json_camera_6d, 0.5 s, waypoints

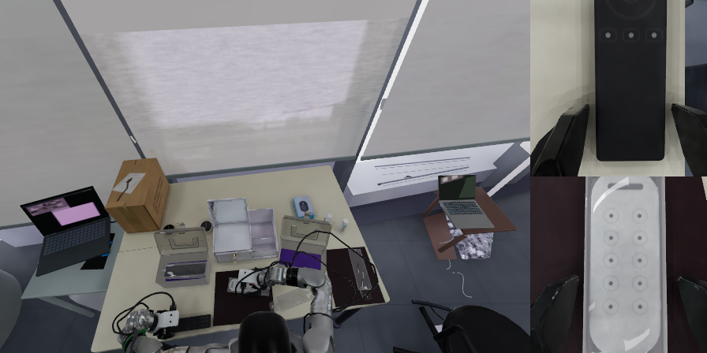R -70 454 993, -54 51 67, 9 -76 65, 67. L -347 569 906, 42 55 72, 12 75 -65, 55. Camera 1071, 0 -65 -76
{"right": {"position": [-0.070, 0.454, 0.993], "rotation": [-0.836, -0.413, -0.361, 0.094, -0.757, 0.647], "gripper": 0.067}, "left": {"position": [-0.347, 0.569, 0.906], "rotation": [0.901, -0.359, -0.246, 0.122, 0.751, -0.649], "gripper": 0.055}}

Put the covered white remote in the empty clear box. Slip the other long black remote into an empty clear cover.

{"right": {"position": [-0.069, 0.454, 0.992], "rotation": [-0.831, -0.417, -0.369, 0.089, -0.754, 0.651], "gripper": 0.039}, "left": {"position": [-0.348, 0.569, 0.907], "rotation": [0.902, -0.356, -0.245, 0.120, 0.751, -0.649], "gripper": 0.028}}
